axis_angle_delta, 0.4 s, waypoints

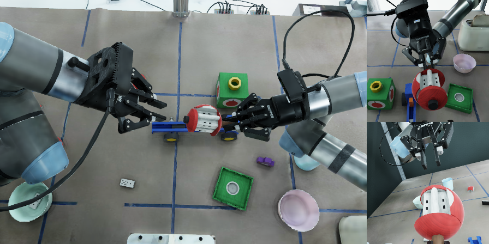R 396 -135 255, -19 93 -31, 96 10 -27, 16. L 392 28 336, 1 -71 -71, -100 -1 0, 26. Camera 195 -22 807, 35 0 -94, 2 -100 1

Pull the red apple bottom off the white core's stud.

right position: 0.0 0.0 0.0; rotation: 0.15 0.29 0.95 0.1; gripper: 0.0
left position: 0.2 -4.5 -4.6; rotation: 0.80 -0.29 0.52 1.5; gripper: 3.1
